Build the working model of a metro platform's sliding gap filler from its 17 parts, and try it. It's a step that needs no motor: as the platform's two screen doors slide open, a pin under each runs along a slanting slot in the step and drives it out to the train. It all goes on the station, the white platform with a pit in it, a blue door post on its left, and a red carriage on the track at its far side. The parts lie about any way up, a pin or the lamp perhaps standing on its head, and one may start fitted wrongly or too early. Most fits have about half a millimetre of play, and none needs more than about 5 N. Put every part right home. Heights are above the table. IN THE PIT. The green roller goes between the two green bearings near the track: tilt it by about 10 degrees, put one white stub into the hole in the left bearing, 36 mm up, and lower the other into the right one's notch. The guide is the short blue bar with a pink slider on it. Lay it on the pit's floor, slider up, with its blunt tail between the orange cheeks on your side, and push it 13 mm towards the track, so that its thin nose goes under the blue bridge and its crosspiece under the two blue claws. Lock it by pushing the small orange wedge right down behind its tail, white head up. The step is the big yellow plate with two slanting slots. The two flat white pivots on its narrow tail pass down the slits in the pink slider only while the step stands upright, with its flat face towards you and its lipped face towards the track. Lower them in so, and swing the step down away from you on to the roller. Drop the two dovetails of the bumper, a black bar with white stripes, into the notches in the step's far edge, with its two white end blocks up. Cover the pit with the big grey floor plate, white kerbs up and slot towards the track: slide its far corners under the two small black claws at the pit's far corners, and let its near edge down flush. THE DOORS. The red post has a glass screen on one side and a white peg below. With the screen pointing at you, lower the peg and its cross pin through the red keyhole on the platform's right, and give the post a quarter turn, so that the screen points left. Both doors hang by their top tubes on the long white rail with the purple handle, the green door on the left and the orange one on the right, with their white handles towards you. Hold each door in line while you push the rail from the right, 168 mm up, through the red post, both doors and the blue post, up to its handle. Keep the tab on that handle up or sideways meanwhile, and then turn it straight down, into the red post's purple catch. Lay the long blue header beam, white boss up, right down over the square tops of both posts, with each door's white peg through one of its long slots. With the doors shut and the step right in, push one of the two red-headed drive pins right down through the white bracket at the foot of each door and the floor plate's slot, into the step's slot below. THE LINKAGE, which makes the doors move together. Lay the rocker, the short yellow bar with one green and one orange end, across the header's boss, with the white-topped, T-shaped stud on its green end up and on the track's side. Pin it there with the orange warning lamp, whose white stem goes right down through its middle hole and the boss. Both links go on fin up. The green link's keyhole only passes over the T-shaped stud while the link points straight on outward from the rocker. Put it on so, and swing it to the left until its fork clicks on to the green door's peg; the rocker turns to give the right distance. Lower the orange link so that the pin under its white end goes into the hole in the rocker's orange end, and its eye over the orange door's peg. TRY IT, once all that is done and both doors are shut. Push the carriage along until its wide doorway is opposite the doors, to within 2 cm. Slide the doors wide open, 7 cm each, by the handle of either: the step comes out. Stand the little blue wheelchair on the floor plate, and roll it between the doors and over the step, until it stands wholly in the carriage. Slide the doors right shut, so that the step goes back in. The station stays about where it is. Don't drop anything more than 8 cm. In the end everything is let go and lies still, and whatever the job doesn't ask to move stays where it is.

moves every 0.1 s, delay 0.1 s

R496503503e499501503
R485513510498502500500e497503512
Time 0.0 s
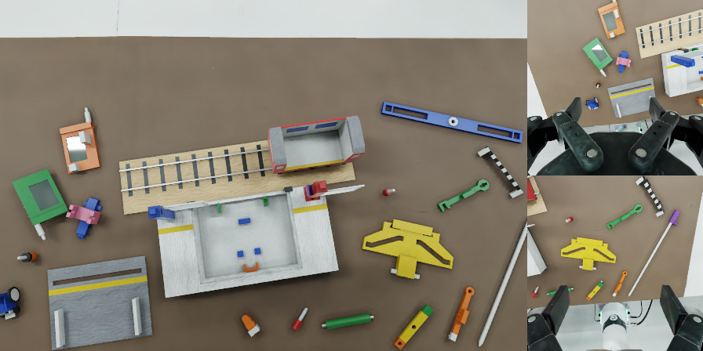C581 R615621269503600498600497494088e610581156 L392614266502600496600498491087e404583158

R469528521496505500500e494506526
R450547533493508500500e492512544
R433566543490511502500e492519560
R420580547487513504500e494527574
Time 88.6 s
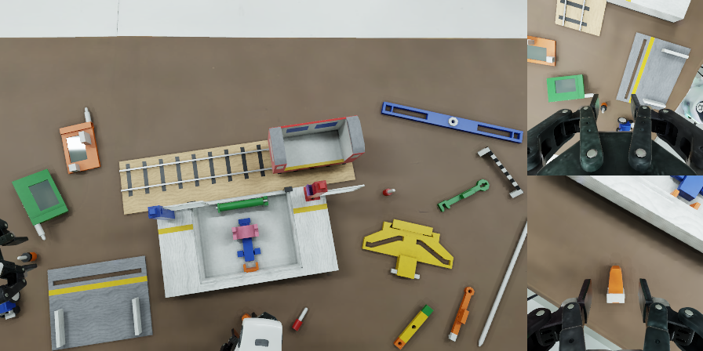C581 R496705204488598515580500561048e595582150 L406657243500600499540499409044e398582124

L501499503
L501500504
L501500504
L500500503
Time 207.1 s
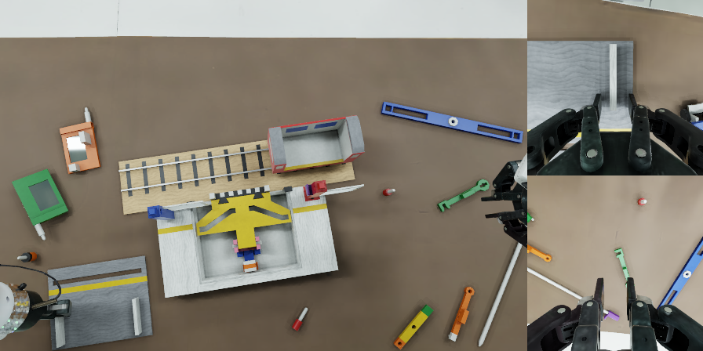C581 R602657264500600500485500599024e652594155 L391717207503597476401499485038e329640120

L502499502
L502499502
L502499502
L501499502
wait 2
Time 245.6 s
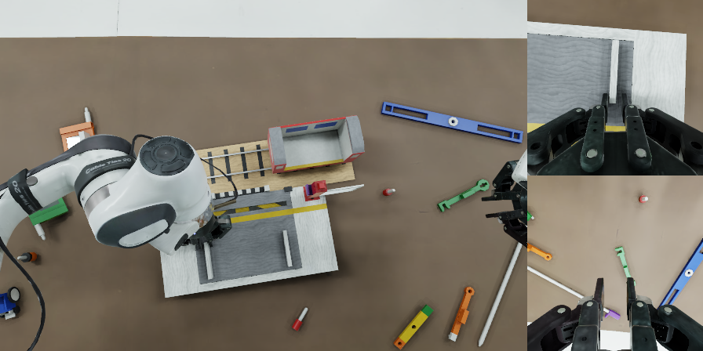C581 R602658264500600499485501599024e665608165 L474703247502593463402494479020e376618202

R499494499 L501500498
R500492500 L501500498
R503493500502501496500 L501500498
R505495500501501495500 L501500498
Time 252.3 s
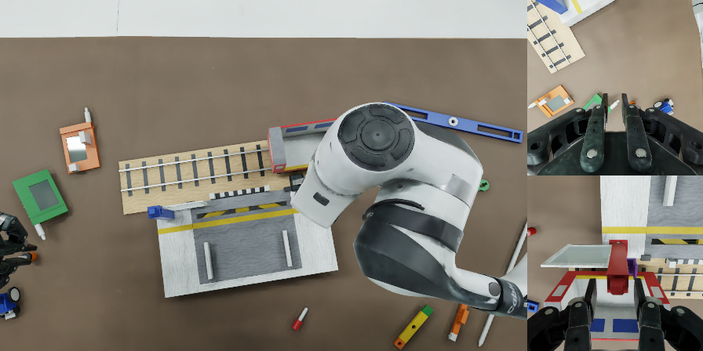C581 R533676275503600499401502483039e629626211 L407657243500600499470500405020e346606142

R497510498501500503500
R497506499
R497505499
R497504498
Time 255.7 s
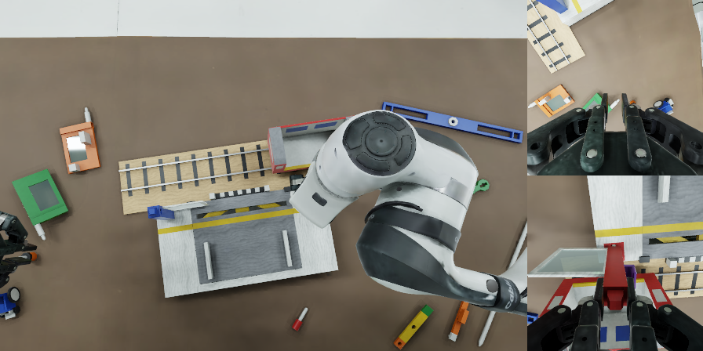C581 R532678275499600499400499495023e632629212 L406657244500600499470499405020e346606142

R500501499501517499490
R500501499501518499490
R500501499501517499490
R500501499501517499490
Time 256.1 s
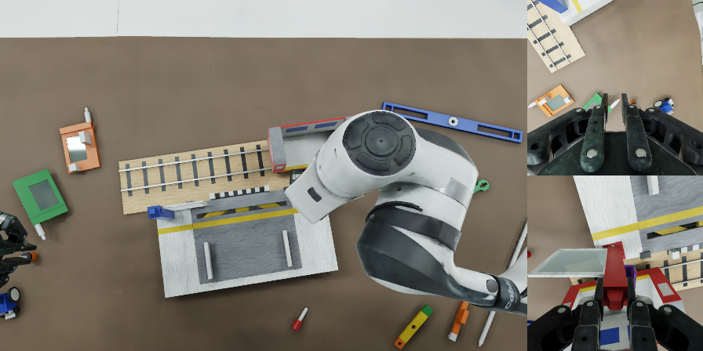C581 R532678275499600499401499512023e632629212 L406657244500600499470499405020e346606142

R500501499501512499490
R500501499501507499490
R500501499501504499490
R499501499501502499490
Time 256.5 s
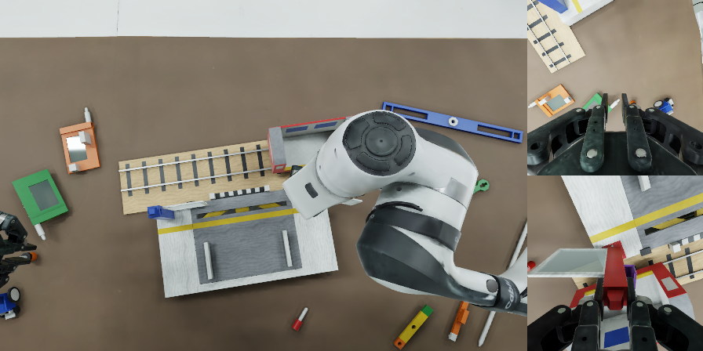C581 R532678275499600499402499520023e632629212 L406657244500600500470499405020e346606142

hold
hold
R500501499501510499490
R500502499501519500490
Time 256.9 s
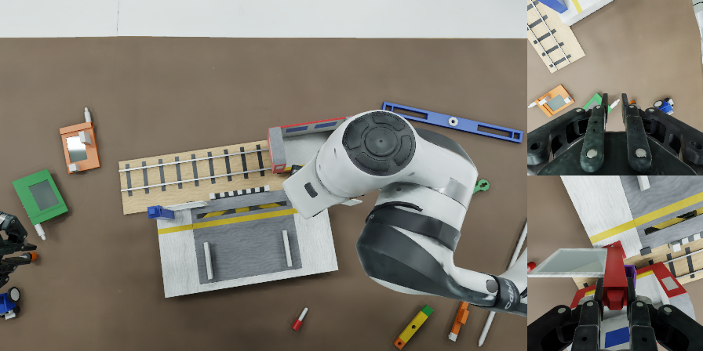C581 R532678275499600499402500522023e632628212 L406657244500600500470499405020e346606142

R501502499501530500490
R501502499501536501490
R501502499501540501490
R501502499501542501490
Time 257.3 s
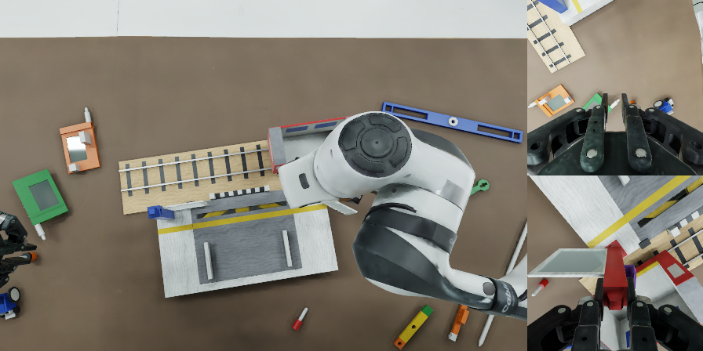C581 R532678275500600499413500550023e631625210 L406657244500600500470499405020e346606142

R501502499501543501490
R501502499501543501490
R501502499501543500490
R501502499502543500490
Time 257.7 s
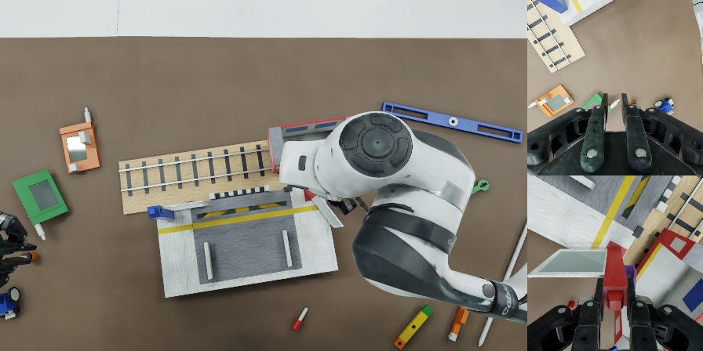C581 R532678275500600499443501582023e631623209 L406657244500600499470499405020e346606142

R501502499502543500490
R501502499502544500490
R501502500501544500490
R500502500501544500490
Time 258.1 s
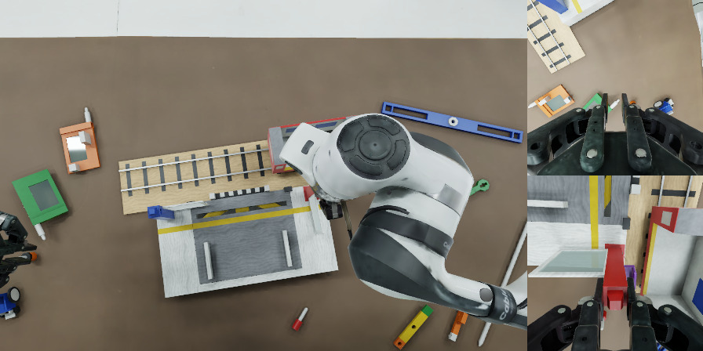C581 R532678275500600500485500599023e630619207 L406657244500600499470499405020e346606142

R500502500501543500490
R500502500501543500490
R500502500501543500490
R500502500502543500490
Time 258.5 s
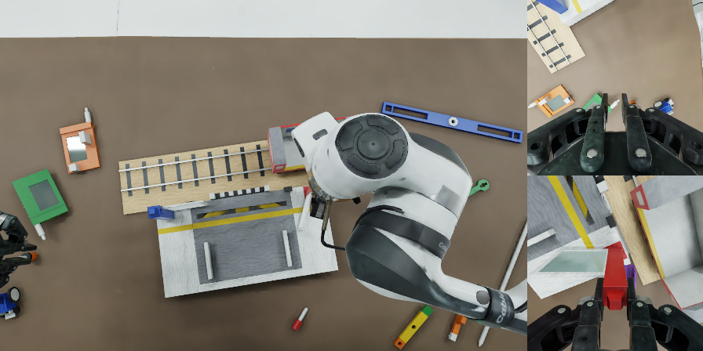C581 R532678275501600499531500595023e629616205 L406657244500600499470499405020e346606142

R500502500502543500490
R500502500502542500490
R500502500501537500490
R500501500501533500490
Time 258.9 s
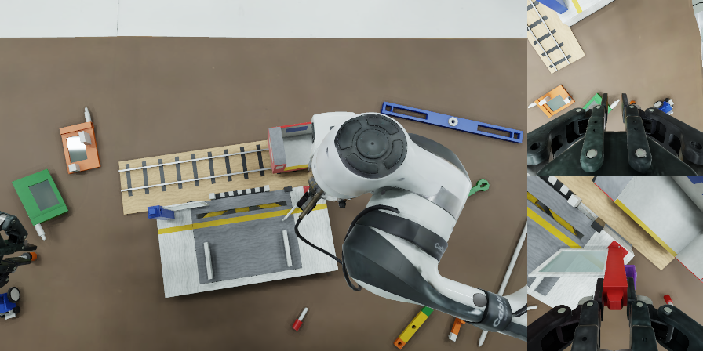C581 R532678275501600499569500572023e627613203 L406657244500600499470499405020e346606142

R500501500501530500490
R500501500501529500490
R499501500501525500490
R499501500502521499490
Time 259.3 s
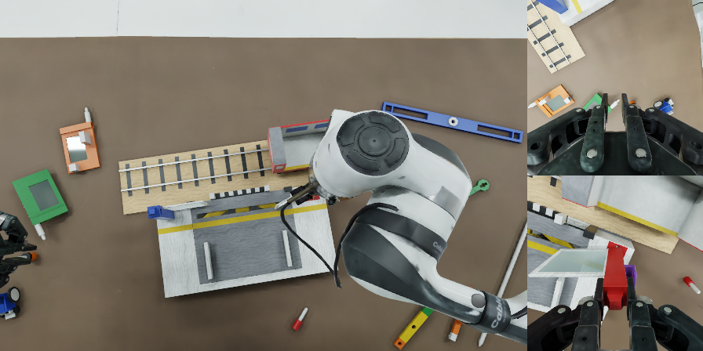C581 R532678275500600499589500546023e626610202 L406657244500600499470499405020e346606142

R499501500502517499490
R499501500502514499490
R499501500501511499490
R499501500501510500490
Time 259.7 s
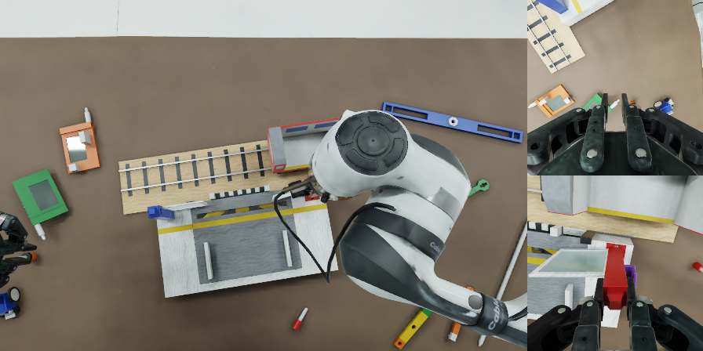C581 R532678275501600499596500527023e625609201 L406657244500600499470499405020e346606142

R499501500501510500490
R499501500501510500490
R499501500501507500490
R499501500501503499490
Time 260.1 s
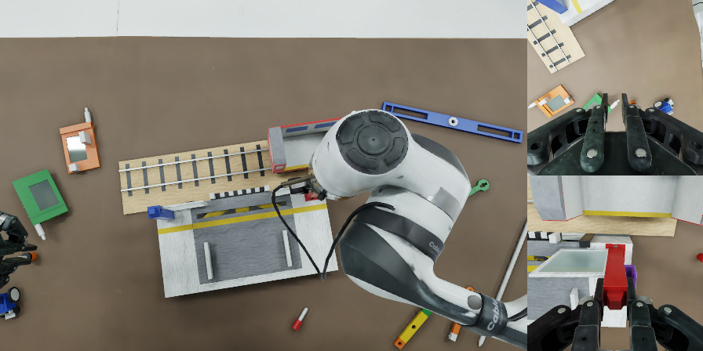C581 R532678275500600499599500517023e625608200 L406657244500600499470499405020e346606142

hold
hold
hold
hold
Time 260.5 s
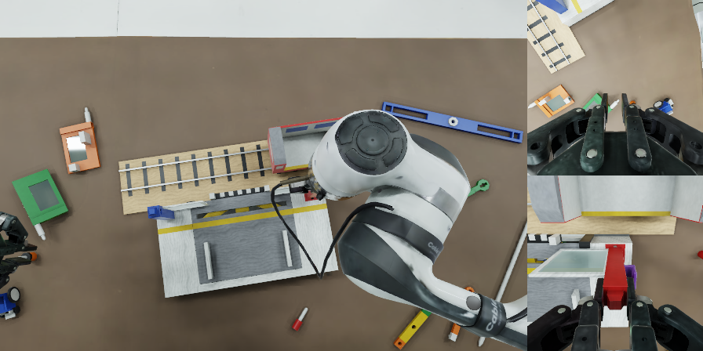C581 R532678275501600499599499516023e624608200 L406657244500600499470499405020e346606142

hold
hold
hold
hold
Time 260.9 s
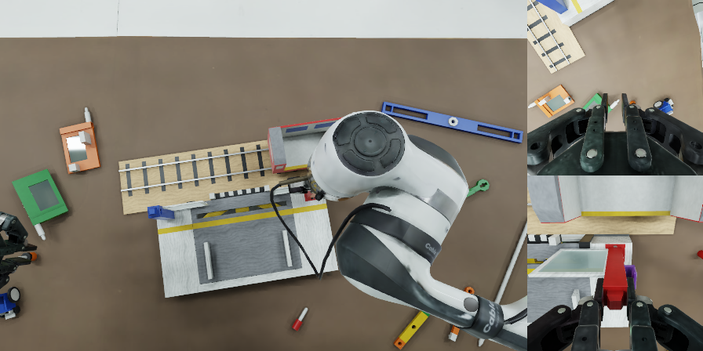C581 R532678275501600499599499516023e624607200 L406657244500600499470499405020e346606142

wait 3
R501500501500500501490
R501500501500500501514
R501500501500500501511
R501500501500500501511
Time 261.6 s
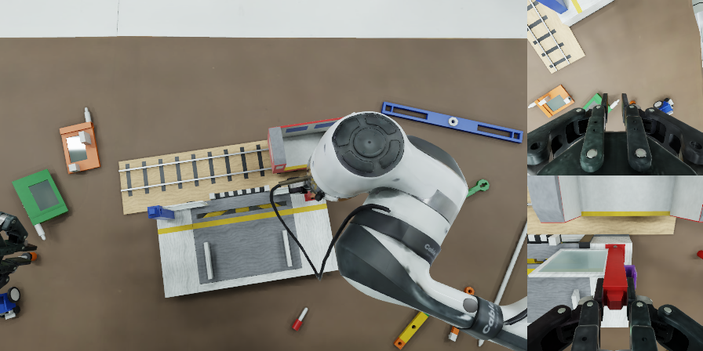C581 R531678275501600500599499516027e624607199 L406657244500600499470499405020e346606142

hold
R503497499
R502495499
R502495499
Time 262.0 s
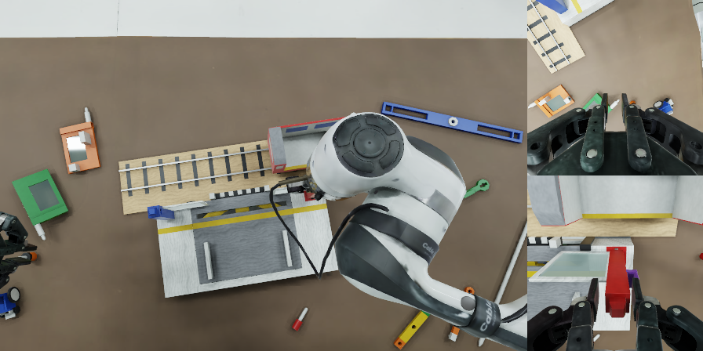C581 R531679275500600500599500516034e624607200 L406657244500600499470499405020e346606142

R502495499
R502495499
R503496499
R503497499
R502498499
hold
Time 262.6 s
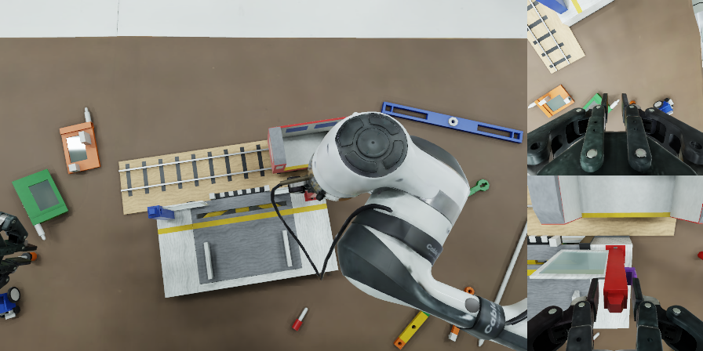C581 R532678275501600500599499516034e624607199 L406657244500600499470499405020e346606142

hold
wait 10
R499491500
R498482500
R500468499
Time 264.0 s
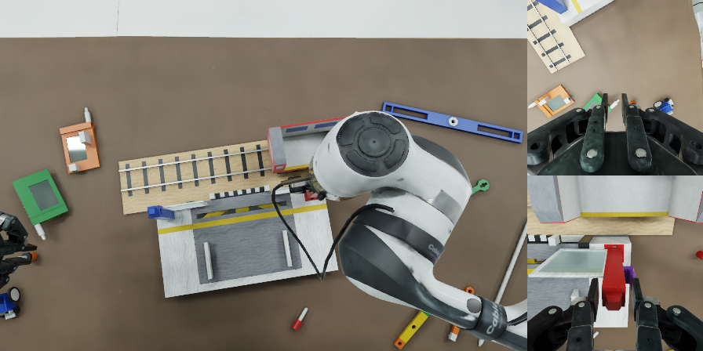C581 R532677275501600500599499516034e624607199 L406657244500600499470499405020e346606142

R502459499
R517468494500503499500
R532481489501505499500
R555500481501508498500
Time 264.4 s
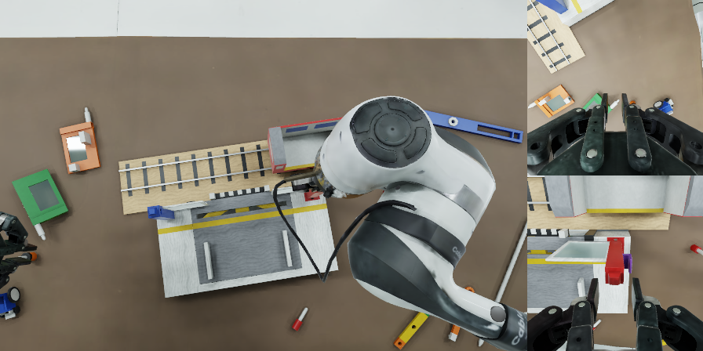C581 R534667274499600498599501515034e627605196 L406657244500600499470499405020e346606142

R573514474501511498500
R583525468502513498500
R584531465502515498500
R581533463502515499500
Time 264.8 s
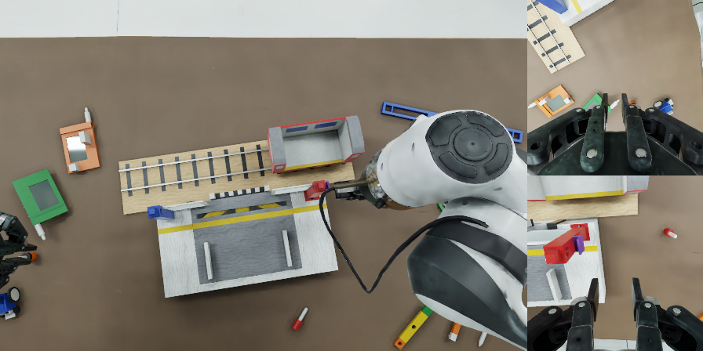C581 R553668269500600498600500508034e639602188 L406657244500600499470499405020e346606142

R577533462502515499500
R574532463503515500500
R572531464503514501500
R572530466504514502500
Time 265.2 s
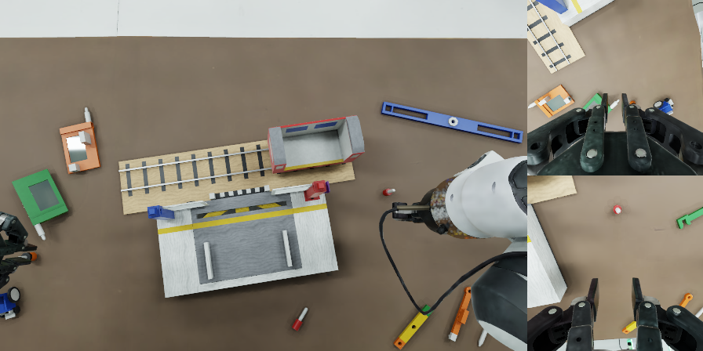C581 R579676259504600497600496494034e654601170 L406657244500600499470499405020e346606142

R572529468505513503500
R571529468505513504500
R570528468506513505500
R569527468506513504500
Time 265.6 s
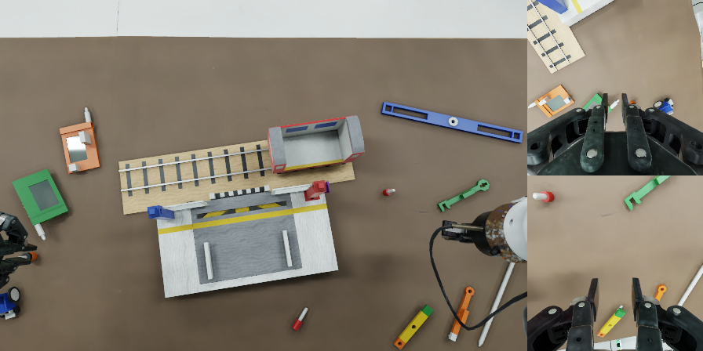C581 R607684249505600496598494480034e666605151 L406657244500600499470499405020e346606142

R569527469506513504500
R569526469506513503500
R570526469506512503500
R566525471506510502500
